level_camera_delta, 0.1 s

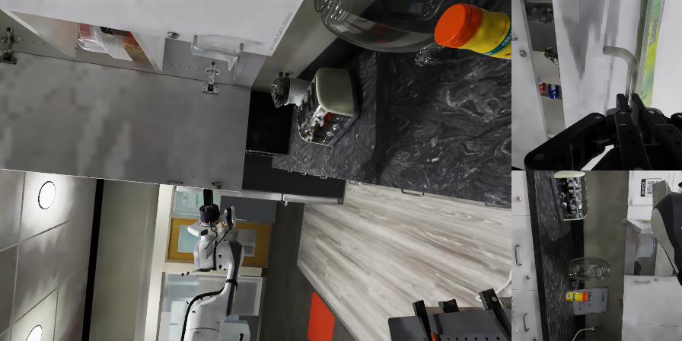R -872 -16 545, 79 -16 59, -60 0 80, 9. Camera 569, -81 15 57, 19 98 0

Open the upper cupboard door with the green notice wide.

R473500519501504498491
